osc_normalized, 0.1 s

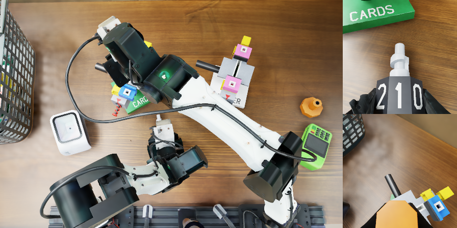R 380 170 281, 59 49 -64, 64 -77 1, 20. L 249 71 20, 79 17 -58, 21 -98 0, 40. Camera 30 32 906, 30 1 -95, 0 -100 -1

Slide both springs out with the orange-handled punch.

[0.000, 0.000, 0.000, 0.000, 0.000, 0.000, 1.00, 0.001, -0.002, -0.001, 0.002, -0.005, 0.001, 0.53]
